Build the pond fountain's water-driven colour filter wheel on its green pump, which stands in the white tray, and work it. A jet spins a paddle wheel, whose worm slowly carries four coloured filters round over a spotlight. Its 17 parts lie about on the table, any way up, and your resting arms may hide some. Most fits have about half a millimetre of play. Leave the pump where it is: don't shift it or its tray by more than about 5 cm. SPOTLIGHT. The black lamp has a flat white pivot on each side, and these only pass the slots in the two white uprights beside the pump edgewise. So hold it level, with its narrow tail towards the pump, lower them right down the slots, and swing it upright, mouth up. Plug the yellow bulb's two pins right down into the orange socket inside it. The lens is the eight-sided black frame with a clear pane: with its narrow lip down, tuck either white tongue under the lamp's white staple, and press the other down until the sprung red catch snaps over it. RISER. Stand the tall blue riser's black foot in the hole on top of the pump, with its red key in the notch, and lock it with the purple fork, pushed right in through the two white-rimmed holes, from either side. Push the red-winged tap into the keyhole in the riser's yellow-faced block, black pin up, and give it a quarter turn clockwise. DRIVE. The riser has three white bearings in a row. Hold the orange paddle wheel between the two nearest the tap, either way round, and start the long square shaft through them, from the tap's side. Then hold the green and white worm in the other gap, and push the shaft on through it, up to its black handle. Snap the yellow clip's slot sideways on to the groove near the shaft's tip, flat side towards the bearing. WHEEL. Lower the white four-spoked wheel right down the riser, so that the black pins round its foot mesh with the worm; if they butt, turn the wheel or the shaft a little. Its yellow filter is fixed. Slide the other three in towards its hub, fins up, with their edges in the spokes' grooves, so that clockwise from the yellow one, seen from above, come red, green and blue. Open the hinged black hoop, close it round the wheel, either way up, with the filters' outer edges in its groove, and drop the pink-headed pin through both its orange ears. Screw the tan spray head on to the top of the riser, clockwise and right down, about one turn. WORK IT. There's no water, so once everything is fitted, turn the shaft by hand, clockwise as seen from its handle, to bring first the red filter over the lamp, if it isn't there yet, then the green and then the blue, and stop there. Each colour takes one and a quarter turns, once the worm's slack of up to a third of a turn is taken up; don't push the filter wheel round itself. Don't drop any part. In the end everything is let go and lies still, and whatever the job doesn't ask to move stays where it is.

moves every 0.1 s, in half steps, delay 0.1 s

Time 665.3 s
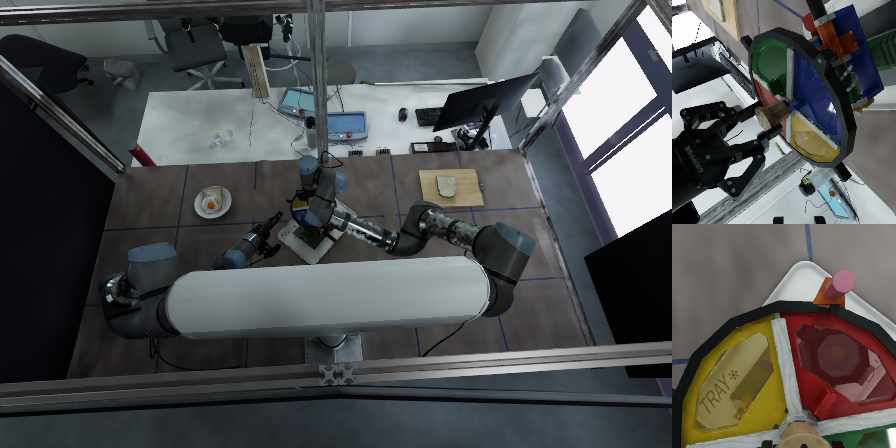C564 R478842440499600502599501490043 L445822417542541581440579491022

R502500500500568500490
R502500500498568500490
R502500500498568500490
R502502500498570500490
R502502500498570500490
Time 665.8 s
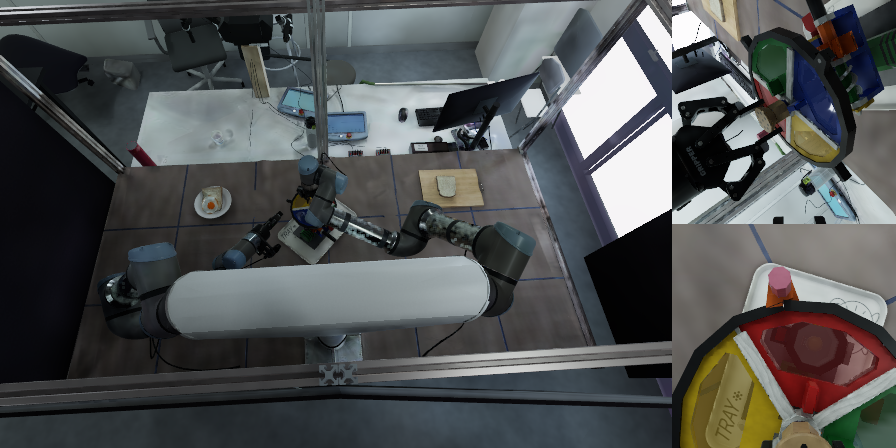C564 R478842440499600502590501455043 L445822417542541581440579491022

R502502500500570500490
R502502500500570500490
R502502500500570500490
R502502500500570502490
R502502500498568502490
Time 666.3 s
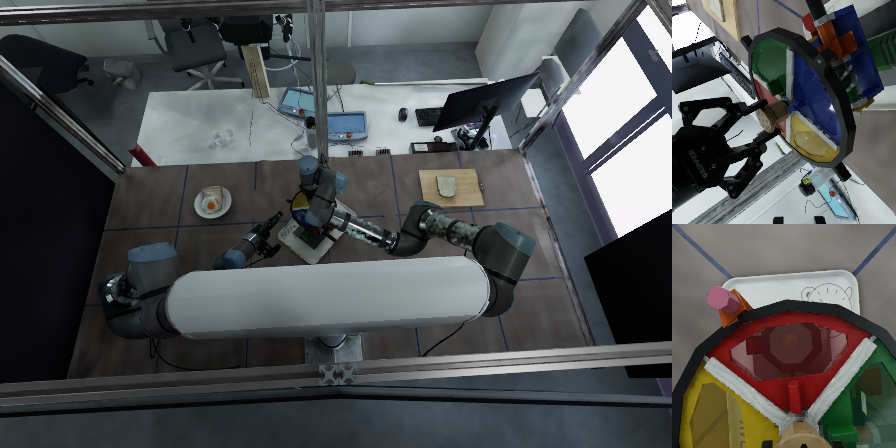C564 R478842440500600502565502424043 L445822417542541581440579491022

R502500498498568502490
R502500498498568502490
R502500500498570500490
R502500500498570500490
R502500500500570500490
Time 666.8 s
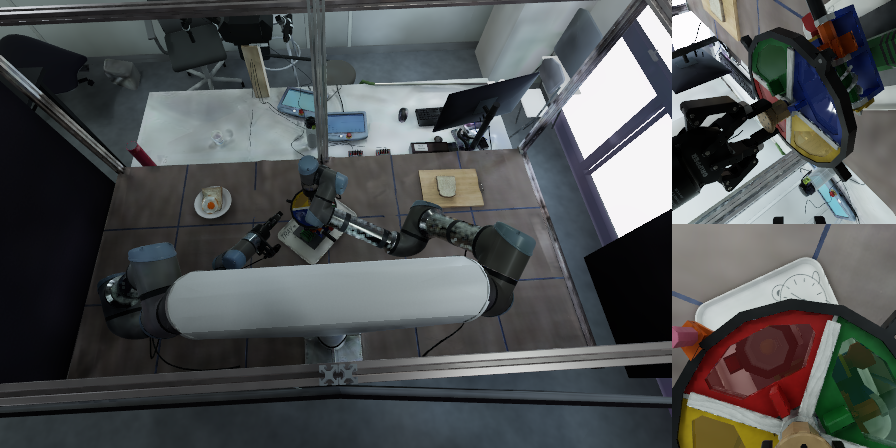C564 R478843440499600502534502406043 L445822417542541581440579491022

R502500500500570500490
R502500500500570500490
R502500500500570500490
R502500498500568502490
R502500498498568502490
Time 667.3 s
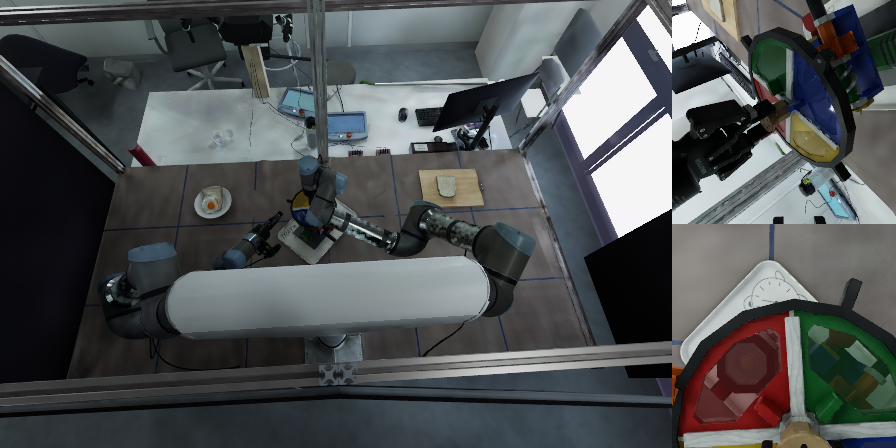C564 R478843440500600502498502400043 L445822417542541581440579491022

R502500498498568502490
R500500500498570502490
R500500500498552500490
R500500500500536500490
R502500500500520500490
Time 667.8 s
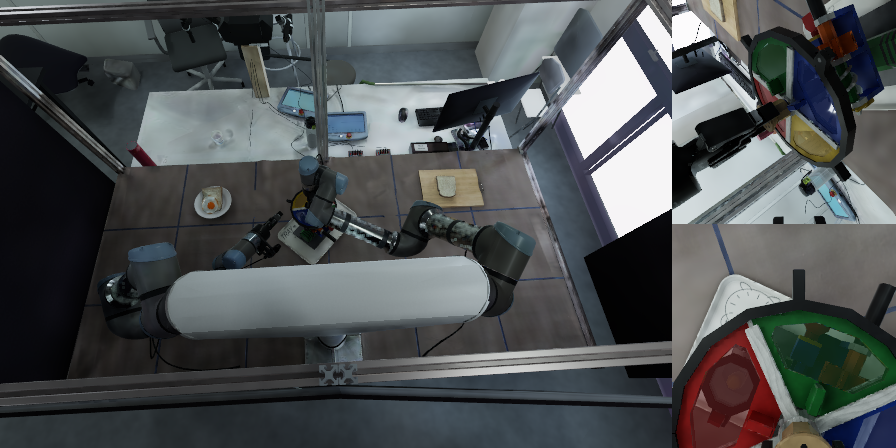C564 R478843440499600502470502405043 L445822417542541581440579491022

R502500500500510500490
R500500500500500500490
R500500500500500500490
hold
hold
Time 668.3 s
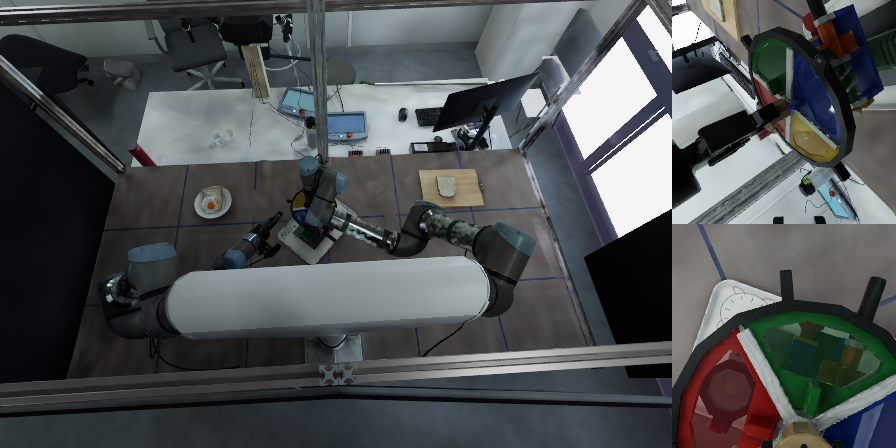C564 R478843440499600502467502406043 L445822417542541581440579491022

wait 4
R500500500500516500490
R500500500498534500490
R500500500498550500490
R500500500498560500490
R502500500498566500490
R502500500500568500490
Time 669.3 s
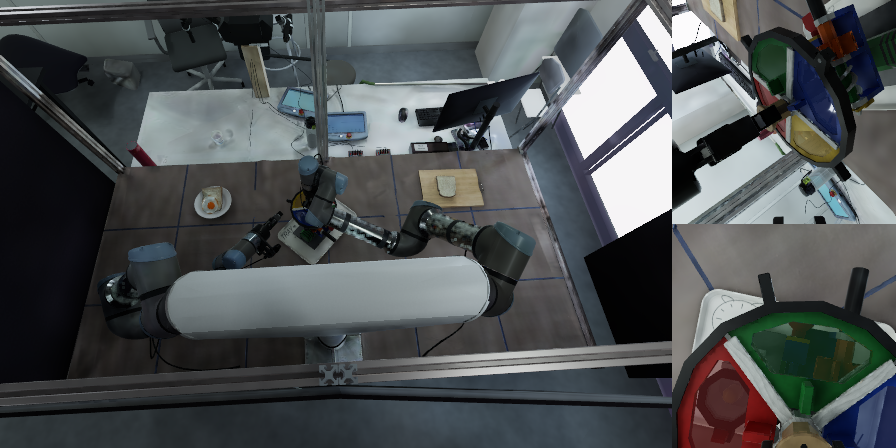C564 R478843440500600502445501416043 L445822417542541581440579491022

R502500500500570502490
R502500500500570502490
R500500500500570502490
R500500500500570502490
R500500500500570502490
